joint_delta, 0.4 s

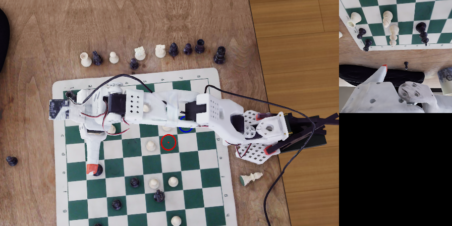R joints 11 33 -47 75 94, 314 -61 122, 49 -13 -86, 18 98 -4, 114. Camera 197 206 1074, -5 -26 -96, -98 19 0

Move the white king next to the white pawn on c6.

R505578418601504500
